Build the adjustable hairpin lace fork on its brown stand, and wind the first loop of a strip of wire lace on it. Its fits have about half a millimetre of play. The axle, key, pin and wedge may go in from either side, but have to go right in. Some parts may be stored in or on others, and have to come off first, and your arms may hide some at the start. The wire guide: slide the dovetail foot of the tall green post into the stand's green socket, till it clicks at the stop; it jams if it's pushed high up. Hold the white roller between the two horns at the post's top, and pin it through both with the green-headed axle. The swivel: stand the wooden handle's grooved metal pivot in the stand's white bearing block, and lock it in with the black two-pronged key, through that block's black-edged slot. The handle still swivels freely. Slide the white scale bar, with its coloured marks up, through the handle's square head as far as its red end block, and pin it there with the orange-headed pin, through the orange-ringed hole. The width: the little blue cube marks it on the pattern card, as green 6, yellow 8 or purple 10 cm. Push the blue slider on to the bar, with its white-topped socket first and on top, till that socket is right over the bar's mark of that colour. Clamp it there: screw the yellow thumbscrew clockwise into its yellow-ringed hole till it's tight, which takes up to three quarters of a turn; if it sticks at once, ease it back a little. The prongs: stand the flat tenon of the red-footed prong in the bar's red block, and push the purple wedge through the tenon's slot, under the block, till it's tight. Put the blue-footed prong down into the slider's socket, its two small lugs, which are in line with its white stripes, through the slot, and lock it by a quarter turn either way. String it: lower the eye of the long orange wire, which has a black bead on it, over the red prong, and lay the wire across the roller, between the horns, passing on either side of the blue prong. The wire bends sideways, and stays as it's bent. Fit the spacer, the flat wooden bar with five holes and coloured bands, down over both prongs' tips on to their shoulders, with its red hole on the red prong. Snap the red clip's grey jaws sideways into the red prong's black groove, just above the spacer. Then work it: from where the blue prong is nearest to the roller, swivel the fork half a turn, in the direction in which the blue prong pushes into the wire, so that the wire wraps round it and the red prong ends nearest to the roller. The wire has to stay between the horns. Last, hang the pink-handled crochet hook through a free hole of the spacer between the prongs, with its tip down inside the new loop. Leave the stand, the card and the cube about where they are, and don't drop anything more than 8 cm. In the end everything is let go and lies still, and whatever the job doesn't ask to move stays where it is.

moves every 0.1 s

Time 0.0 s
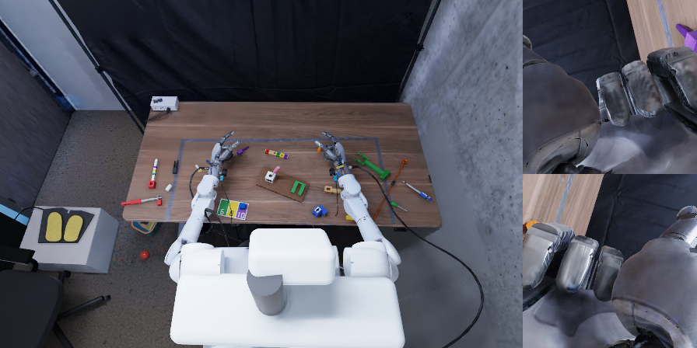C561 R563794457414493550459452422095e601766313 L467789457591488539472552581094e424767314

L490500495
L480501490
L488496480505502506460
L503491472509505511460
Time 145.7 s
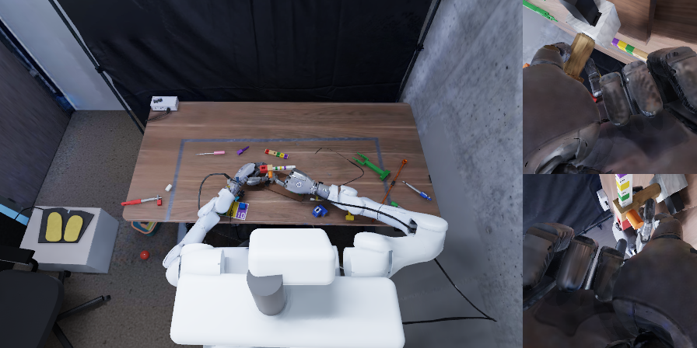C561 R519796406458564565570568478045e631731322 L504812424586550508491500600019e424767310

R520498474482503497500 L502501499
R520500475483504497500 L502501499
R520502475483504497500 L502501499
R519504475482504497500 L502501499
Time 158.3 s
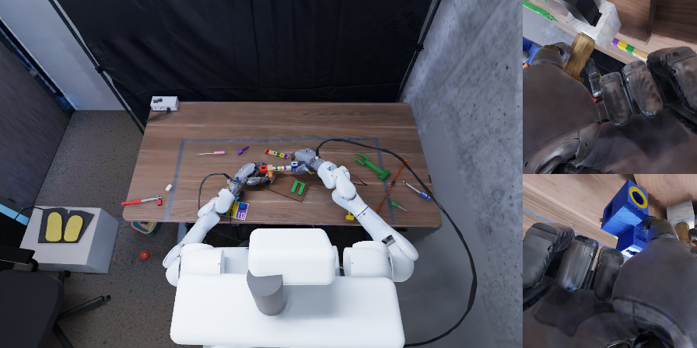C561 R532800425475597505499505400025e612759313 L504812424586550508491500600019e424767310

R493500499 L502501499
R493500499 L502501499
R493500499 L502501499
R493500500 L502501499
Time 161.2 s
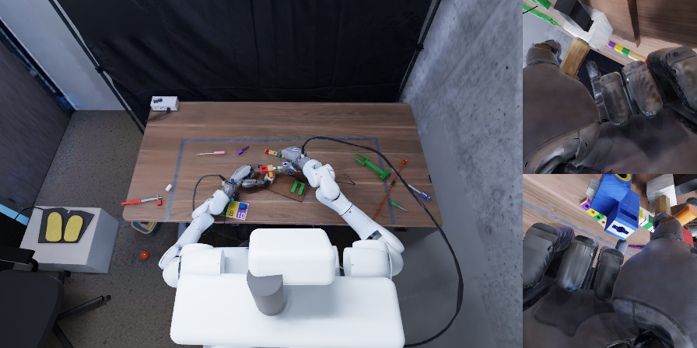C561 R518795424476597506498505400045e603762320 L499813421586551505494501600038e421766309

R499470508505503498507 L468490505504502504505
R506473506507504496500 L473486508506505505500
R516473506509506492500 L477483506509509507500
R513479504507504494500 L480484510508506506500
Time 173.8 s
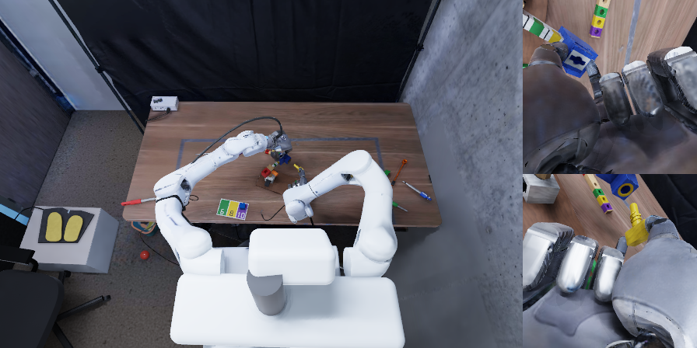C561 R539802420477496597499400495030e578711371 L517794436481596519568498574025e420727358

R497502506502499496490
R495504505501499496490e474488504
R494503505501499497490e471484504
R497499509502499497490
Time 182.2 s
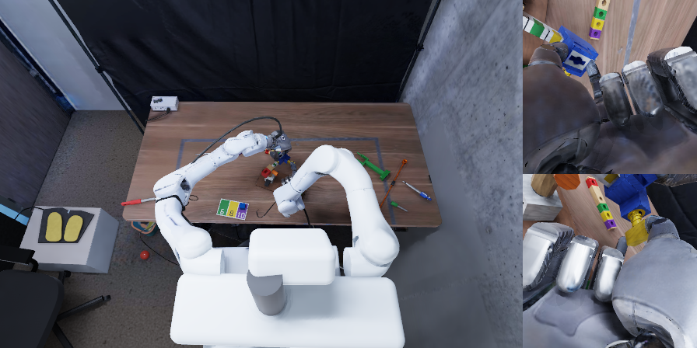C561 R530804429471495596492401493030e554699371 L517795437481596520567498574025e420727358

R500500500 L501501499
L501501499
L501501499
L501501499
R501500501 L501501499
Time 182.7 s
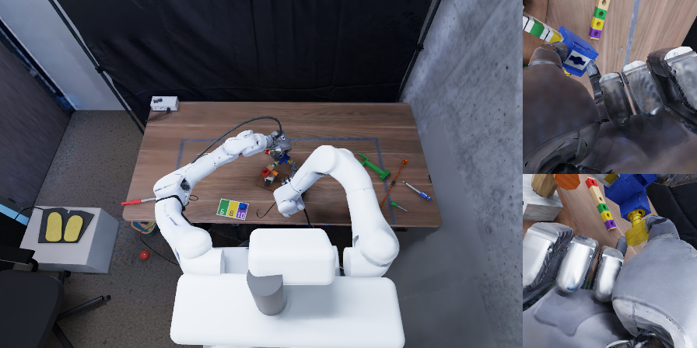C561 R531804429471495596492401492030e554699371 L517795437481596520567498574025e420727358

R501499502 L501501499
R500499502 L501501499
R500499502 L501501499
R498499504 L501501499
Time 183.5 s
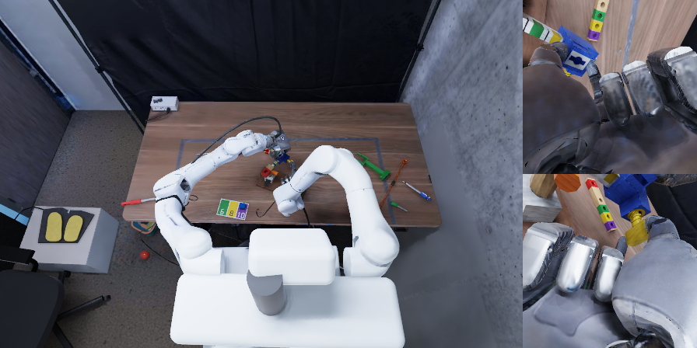C561 R530804430471495596492401493030e554699371 L516795437481596520567498574025e420727358

R498499502 L503501496
R498499502 L504501496
R498499502 L504501496
R498499502 L503501496
R498499502 L503501496
R501499500 L504501496
R503499498 L504501496
R503499498 L503501496
R502499499 L503501497
L503501497
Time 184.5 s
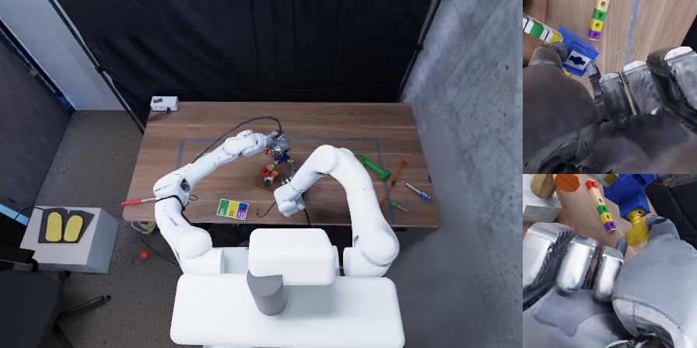C561 R530804430471495596493401492030e554698372 L516794437481596520567498574025e420727358

L503501497
L503501497
L503501497
L503501497
L503501497
L503501497
R501500501 L503501497
R501500502 L503501497
R501500502 L503501497
L503501497
L503501497
L503501497
L503501497
L503501497
L503501497
L503501497
R499500500 L503501497
R499500500 L503501497
R497500501 L503501497
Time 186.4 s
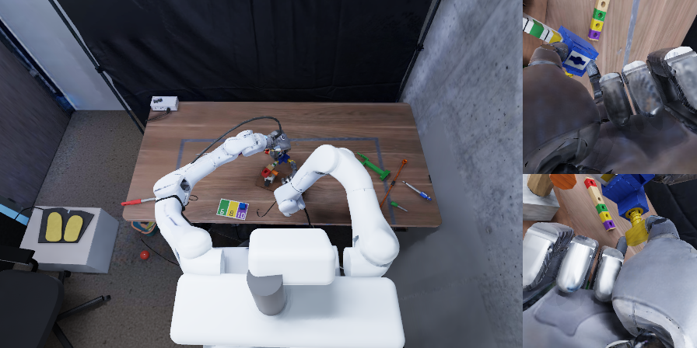C561 R531804430471495596493401492030e554698372 L516794437481596520567498574025e420727358

R496500502 L503501497
R496500501 L503501497
R497500501 L503501497
R497499500 L503501497
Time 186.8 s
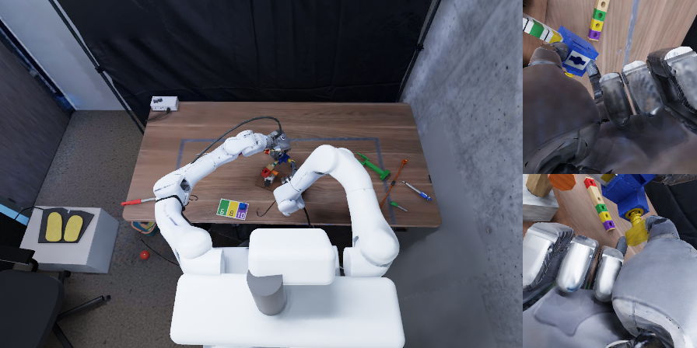C561 R531804431472495596492401493030e554698371 L516795437481596520567498574025e420727358

R497499500 L503501497
R497499500 L503501497
R497499500 L503501497
R497499500 L503501497
R498499500 L503501497
R498499500 L503501497
R498500500 L503501497
R497500500 L503501497
R497500500 L503501497
R497500500 L503501497
R497500500 L503501497
R497500500 L503501497
R497500500 L503501497
R496500500 L503501497
R496500500 L503501497
R497500500 L503501497
R497500499 L503501497
R497500499 L503501497
R497500500 L503501497
R497500500 L503501497
R497500500 L503501497
R497500500 L503501497
R497500499 L503501497
R497500499 L503501497
R497500498 L503501497
R497500498 L503501497
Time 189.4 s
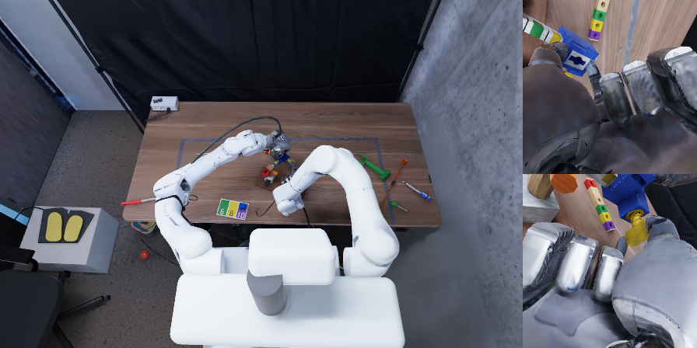C561 R530804431472495596492401492030e553698371 L516794437481596520567498574025e420727358

R497501498 L503501497
R497501498 L503501497
R497501498 L503501497
R497501498 L503501497
R497501498 L503501497
R497501498 L503501497
R497501498 L503501497
R497501498 L503501497
R497501498 L503501497
R497501498 L503501497
R497501498 L503501497
R497501498 L503501497
R497501499 L503501497
R498501500 L503501497
R496501502 L503501497
R494501503 L503501497
R495501502 L503501497
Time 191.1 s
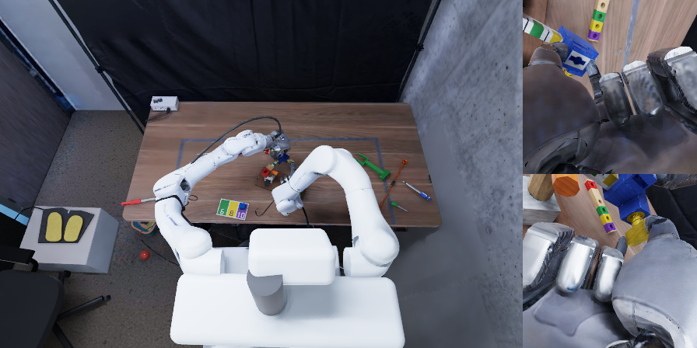C561 R529804431472495596492401492030e553698371 L516795437480596520567498574025e420727358

R496501501 L504501497
R497501501 L505501496
R497501500 L505501496
R497501500 L505501496
R497501500 L505501496
R497501500 L505501496
R497501500 L505501496
R497500500494500505490 L505501496
R497500500489500509490 L505501496
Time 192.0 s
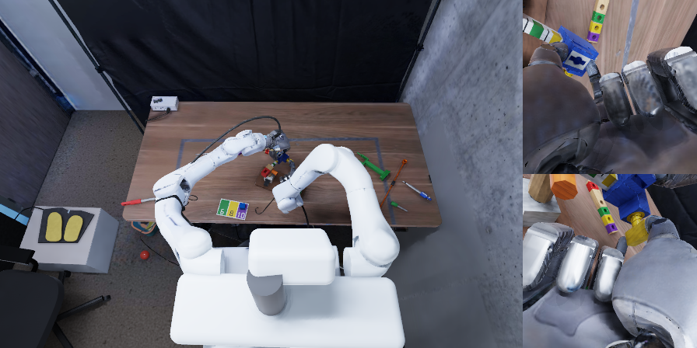C561 R529804432472499596495400497030e555695372 L515795438480596520566498575025e420727358

R498499500486499512490 L506501495
R499498499486499512490 L506501495
R499498499487499511490 L507501494
R500498498487500511490 L507501494
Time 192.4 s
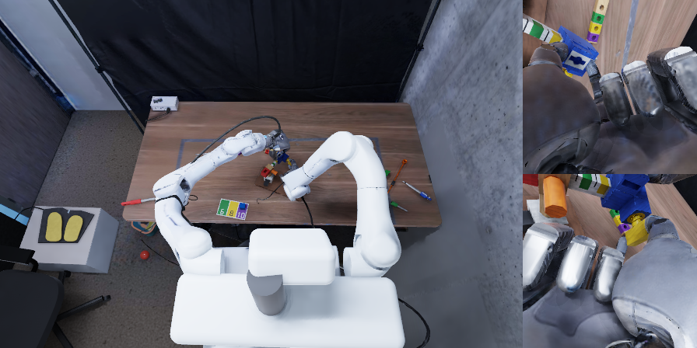C561 R528803432470512595511402516030e565682372 L515795438480596520566499575025e420727358

R500499498487500511490 L506501494
R500499499487500511490 L506501495
R500499499486499512490 L507501495
R500499499486499512490 L507501495
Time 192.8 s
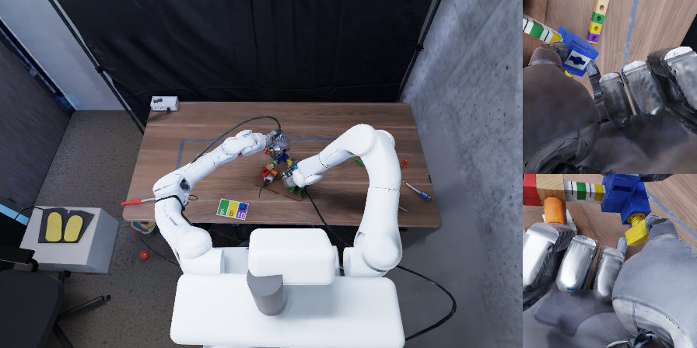C561 R529802433467524591526409534030e576674370 L515795438480596520566499575025e420727358

R501499498486500512490 L507501495
R500499498487500511490 L507501495
R500499499487500511490 L506501495
R500499499486500512490 L506501495
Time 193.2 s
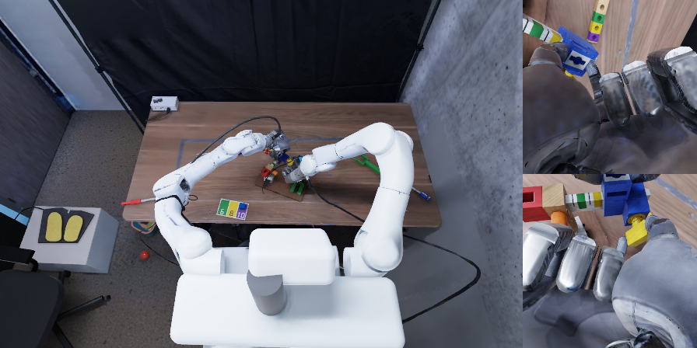C561 R529802433461535585538422550029e587672368 L515795438480596520567499574025e420727358

R501499500486500512490 L506501495
R501500500487500512490 L506501495
R501501500487500511483 L506501495
R505507496485501510500 L506501496
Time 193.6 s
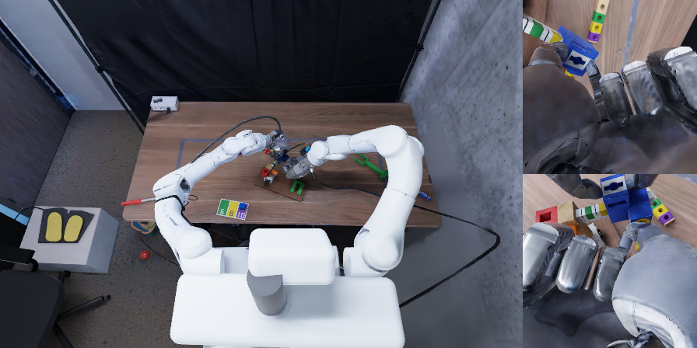C561 R527800433453543577549440563000e594675367 L515795438480596520567499574025e420727358

R506504500486501511500 L506501496
R500500500500500500500 L506501496
R500500500500500500500 L506501496
R497499493496498502500 L506501496
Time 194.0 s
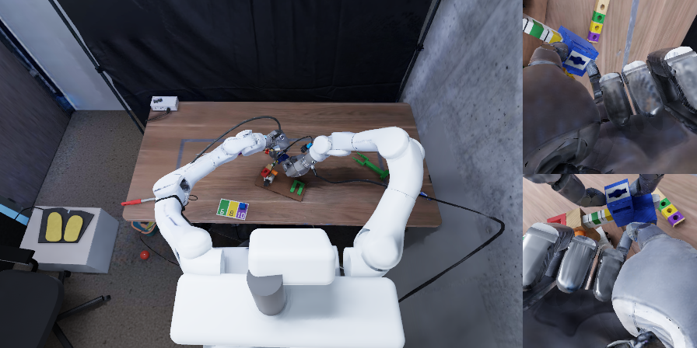C561 R526799433450545574551446567000e596678367 L515795438480596520567499574025e420727358

R506503500497501502500 L506501496
R503505496 L506501496
R503505495 L506501496
R503504496 L506501496
R502504496 L506501496
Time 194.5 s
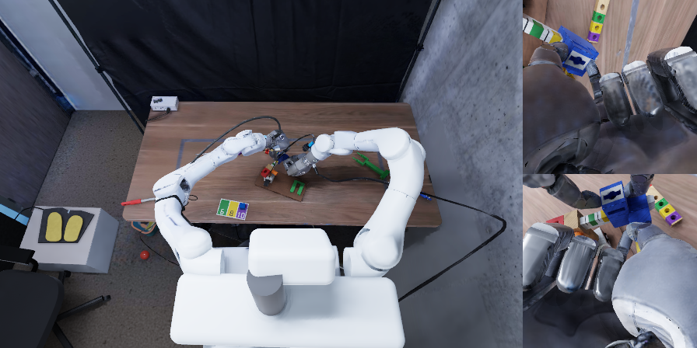C561 R527799434450545574552447567000e597679366 L515795438480596520567499574025e420727358

R502503497 L506501496
R502502498 L506501496
R501502499 L506501496
L506501496
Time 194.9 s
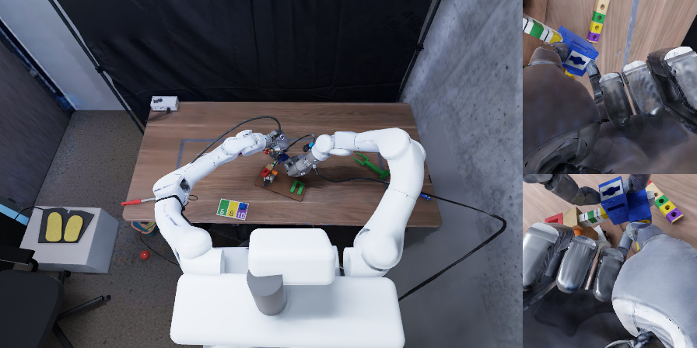C561 R527800433450546574552448568000e597679366 L515795438480596520567499574025e420727358

L506501496
L506501496
L506501496
R503498496500500500536 L506501496
R506496493500500500536 L506501496
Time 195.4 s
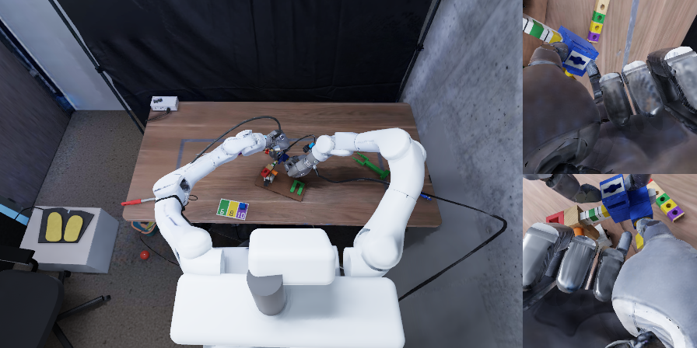C561 R528800432450546573552448568022e598679366 L515795438480596520567499574025e420727358

R507496493501500499521 L506501496
R506498498 L506501496
R503497497 L506501496
R505496496 L506501496
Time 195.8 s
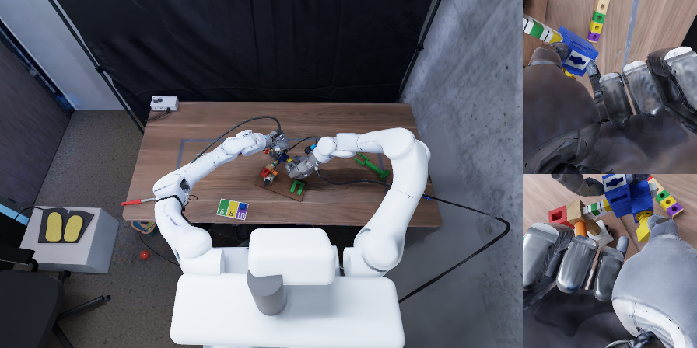C561 R530799430450546574552447568034e599677365 L515795438480596520567499574025e420727358

R506496495 L506501496
R506497496 L506501496
R504497497 L506501496
R502498499 L506501496
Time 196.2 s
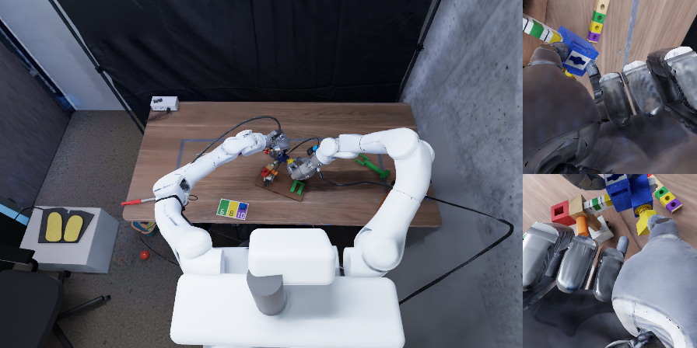C561 R531798428450546574552447568034e601675364 L515795438480596520567499574025e420727358

L506501496
R501499501 L506501496
R501499501 L506501496
R501499501 L506501496
L506501496
L506501496
L506501496
R500503502507498498513 L505501496
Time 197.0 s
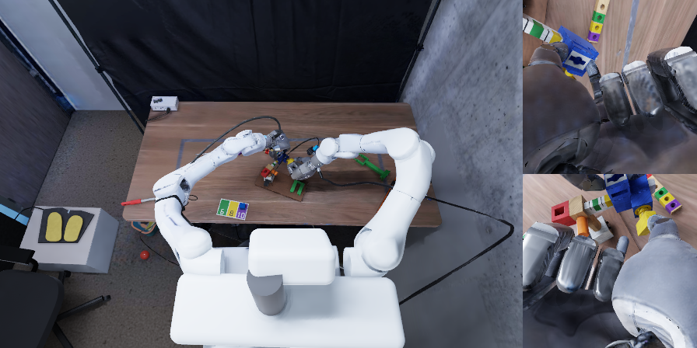C561 R531798429450544575551445566037e601675364 L515795438480596520567499574025e420727358

R500505503515496496513 L505500496
R499508499517495494507 L505500496
R498508498517495494500 L505500496
R498508499517495494500e498506502 L505500496
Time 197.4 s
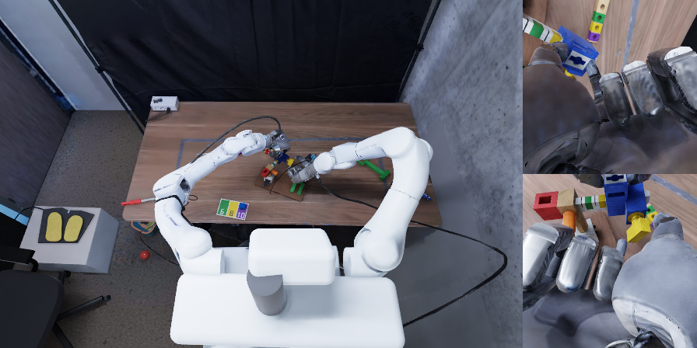C561 R532800431448528581542426552046e598674365 L515795438480596520567499574025e420727358

R499509498517495494500e500511503 L505500496
R497509498517495495500 L505500496
R498509500517495495500 L505500496
R500507500510497497500 L505500496
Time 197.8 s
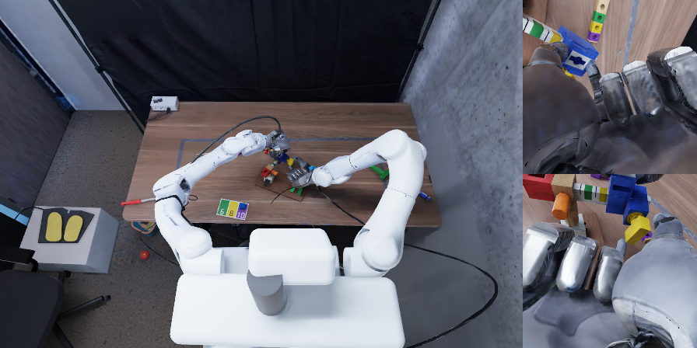C561 R531802432444512582534413535046e597678366 L515795438480596520567499574025e420727358

R500505497 L505500496
R499502498 L505500496
R499502498 L505500496
R499501499 L505500496
R499501499 L505500496
L505500496
L505500496
R497501501505500495500 L505500496
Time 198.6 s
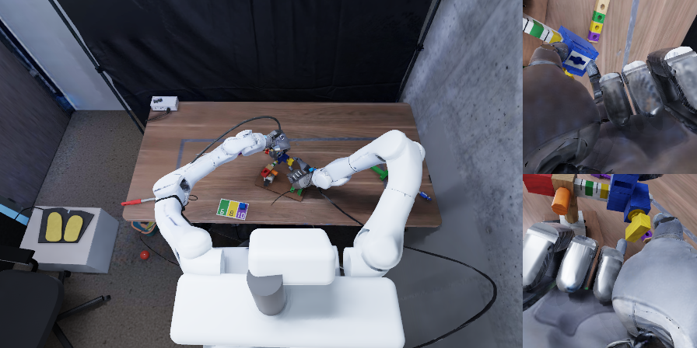C561 R531803431444511582533412534046e596679367 L515794438480596520567499574025e420727358

R495502502509501491500 L505500496
R489502500511500490500 L505500496
R489502500511500490500 L505500496
R492502499505499495460 L505500496
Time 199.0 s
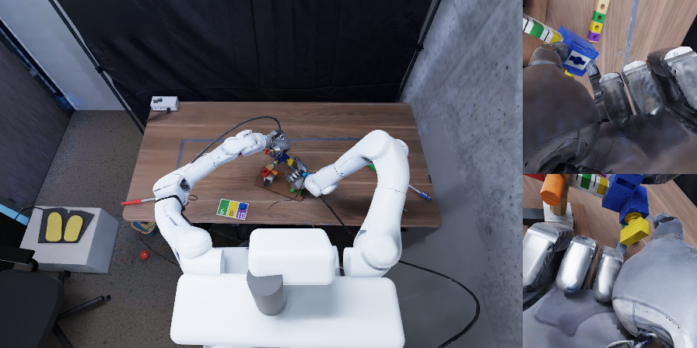C561 R530803433446506584519404519038e587682370 L515795438480596520567499574025e420727358

R496503499498499500460 L505500496
R500501501498500501473 L505500496
R501501501499500500473 L505500496
R501501500500500500473 L505500496
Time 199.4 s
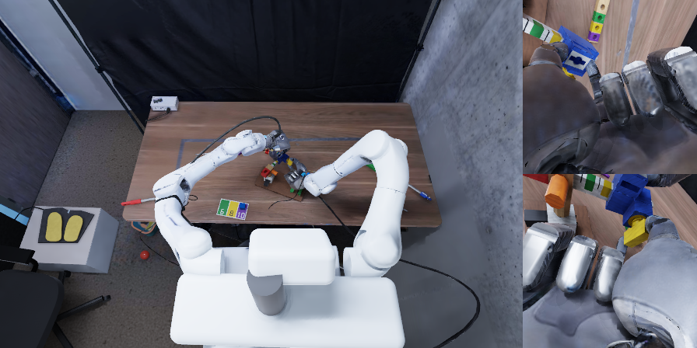C561 R529803433446507584519404521031e587682370 L515795438480596520567499574025e420727358

L505500496
L505500496
L505500496
L505500496
L505500496
R501500500494500505490 L505500496
R501499500488500509490 L505500496
R502499500486499511490 L505500496
R502499501486499511490 L505500496
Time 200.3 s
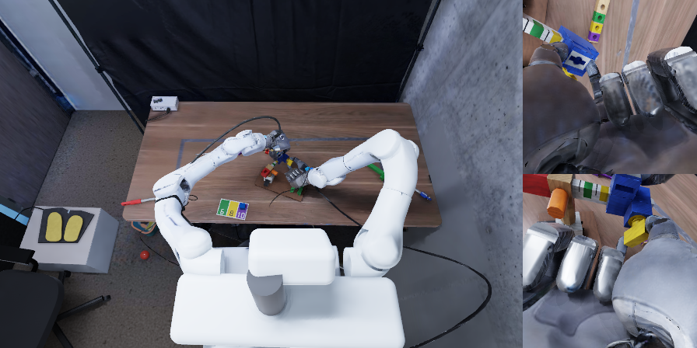C561 R529803433444512582529410533031e593679368 L515795438480596520567499574025e420727358

R502499501486500511490 L505500496
R502499501487500511490 L505500497
R502499501487499511490e524514491 L505500497
R501499502487499512490e522518492 L505500497
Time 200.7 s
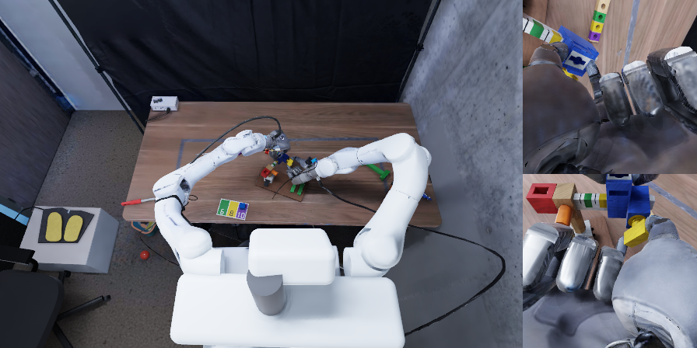C561 R529803433440520578543426552031e602682365 L515795437480596519567499574025e420727358

R500499502487500512490 L505500497
R501500503487500511490 L504500498
R501500503487500511490 L504500498
R501500503487500512490 L504500498
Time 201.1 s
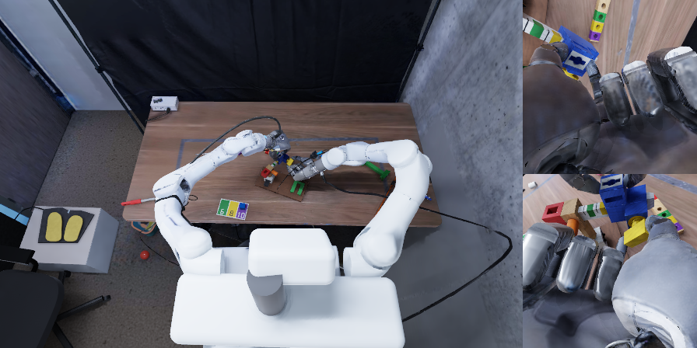C561 R529803433436524573553446565031e606691364 L516795437480596519567499574025e420727358

R501500503487500512490 L504500498
R501501503487500511490 L504500498
R501501503487500511490 L504500498
R501501502487500512490 L504500498
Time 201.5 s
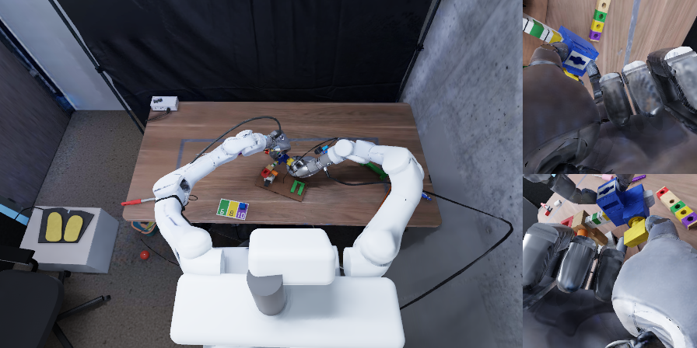C561 R530802433432528567560469574031e605702364 L516794437481596519567499574025e420727358

R501501502493500507490 L504500498
R500501503 L503500499
R500501502 L503500499
L504500499
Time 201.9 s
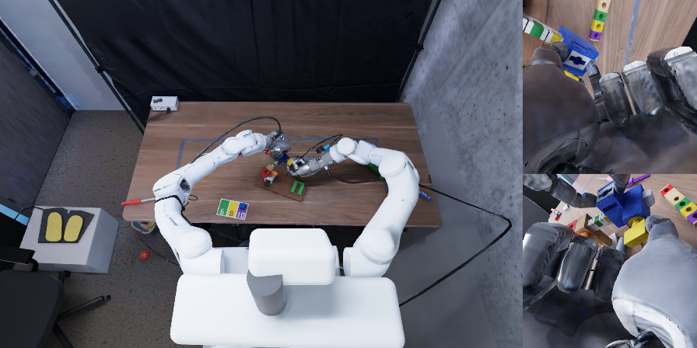C561 R530802434430527566561474575031e605707364 L516795437481596519567499574025e420727358

L504500499
L504500499
L504500498
L504500498
R500500501501501499523 L503500499
R500499499501502499523 L504500499
R500499498507503494517 L504500498
R501497497513503490500 L504500498
